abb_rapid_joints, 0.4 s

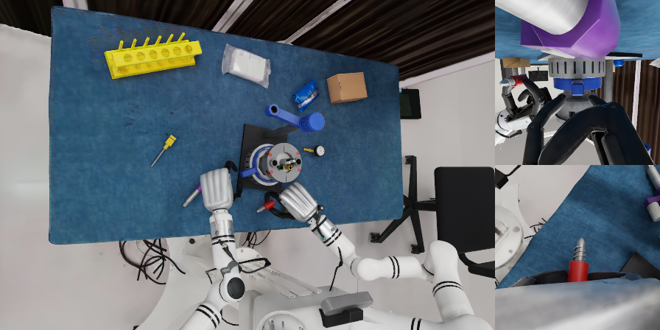R joints 30 -109 17 -105 -50 49 -71, 289 18 50, -22 51 -83, 84 53 11, 19, tips -10 99 115, -28 115 144, -26 72 85, -38 80 64, -56 81 57. L joints 3 -117 -30 -98 64 51 34, 372 125 68, 32 -91 -26, 94 33 2, 29, tips 24 95 112, 48 125 137, 41 79 83, 54 82 67, 68 86 54. Camera 345 507 967, 6 -42 -91, -1 -91 42
T_ROB_R: MoveAbsJ [30.0,-108.6,17.3,-105.0,-50.0,48.5,-71.2], vmax, fine, tool0;
T_ROB_R: g_MoveTo 19.2;
T_ROB_R: Set_thumb [-9.6,98.9,115.2];
T_ROB_R: Set_index [-28.3,115.4,144.0];
T_ROB_R: Set_middle [-25.8,71.6,85.4];
T_ROB_R: Set_ring [-37.6,79.9,64.4];
T_ROB_R: Set_little [-55.7,81.0,57.0];
T_ROB_L: MoveAbsJ [2.9,-116.8,-30.2,-98.5,63.7,50.5,34.1], vmax, fine, tool0;
T_ROB_L: g_MoveTo 28.9;
T_ROB_L: Set_thumb [23.7,95.3,112.4];
T_ROB_L: Set_index [47.9,124.7,136.5];
T_ROB_L: Set_middle [40.6,79.3,83.0];
T_ROB_L: Set_ring [53.7,82.0,66.9];
T_ROB_L: Set_little [68.0,85.6,54.2];

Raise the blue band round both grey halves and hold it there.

T_ROB_R: MoveAbsJ [29.1,-101.7,21.8,-114.3,-35.2,51.8,-70.8], vmax, fine, tool0;
T_ROB_R: g_MoveTo 0.0;
T_ROB_R: Set_index [-28.3,115.2,144.0];
T_ROB_L: g_MoveTo 35.1;
T_ROB_L: Set_index [47.9,124.4,136.5];
